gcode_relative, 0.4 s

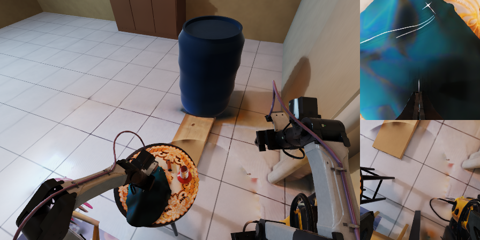R 272 -373 314, 47 0 -88, -1 -100 -1, 90. L 264 122 58, 20 -11 -97, -49 -87 0, 0. Camera -59 -31 858, 66 -3 -75, -8 -100 -3

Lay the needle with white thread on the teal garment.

T2 G91 G1 X-0.4 Y0.0 Z-5.6 A0.0 B0.0 C0.0 S0.0
